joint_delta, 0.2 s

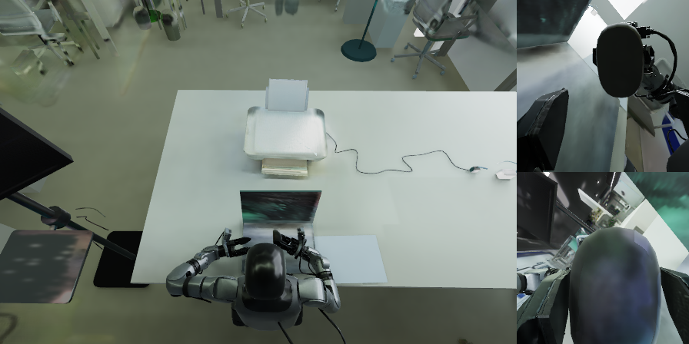R joints -2 -26 7 -6 66 34 56, 219 -39 130, 35 91 23, 62 -4 -79, 64. L joints -15 80 -51 -15 -93 -5 -51, 195 75 124, 26 -96 2, -66 -17 73, 79. Camera -92 21 1204, 51 2 -86, 3 -100 -1

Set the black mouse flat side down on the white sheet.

R524465472479516515487459 L537571518460484459521501
